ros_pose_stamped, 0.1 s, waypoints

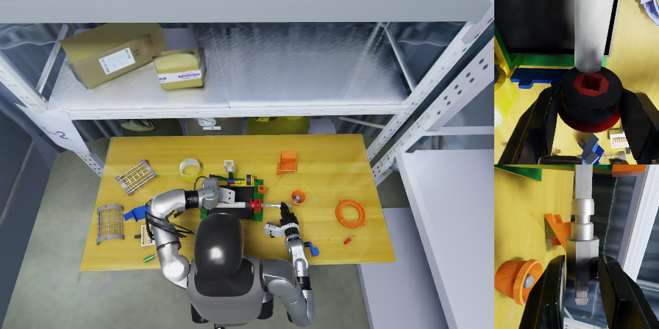R 259 -195 123, 95 16 -28, 27 9 96, 22. L 273 89 115, 2 14 -99, -100 4 -1, 44. Camera -82 -38 1116, 46 -2 -89, 0 -100 2
right_pose: {position: {x: 0.2588, y: -0.1950, z: 0.1231}, orientation: {x: 0.501, y: 0.624, z: 0.450, w: 0.396}}
right_gripper: {position: 0.0219}
left_pose: {position: {x: 0.2734, y: 0.0888, z: 0.1153}, orientation: {x: -0.691, y: 0.720, z: 0.045, w: 0.054}}
left_gripper: {position: 0.0436}

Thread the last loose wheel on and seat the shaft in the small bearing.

right_pose: {position: {x: 0.2588, y: -0.1949, z: 0.1231}, orientation: {x: 0.502, y: 0.622, z: 0.450, w: 0.398}}
right_gripper: {position: 0.0000}
left_pose: {position: {x: 0.2736, y: 0.0875, z: 0.1063}, orientation: {x: -0.690, y: 0.721, z: 0.044, w: 0.051}}
left_gripper: {position: 0.0000}
